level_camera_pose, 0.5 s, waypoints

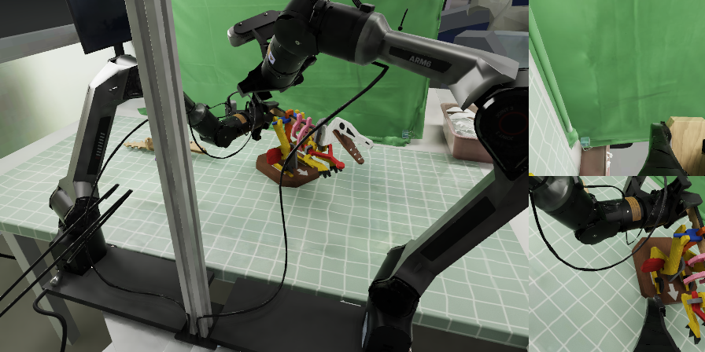R 9 204 626, -17 65 74, 85 -27 44, 42. L 24 362 939, 63 -1 77, 4 -100 -5, 24. Camera 531, 0 54 84, 100 0 0
R502551407483565574585473544042 L506591485563499577504400495024

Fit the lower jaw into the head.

R502551407482565574585473544041 L506592485563499578504400496000
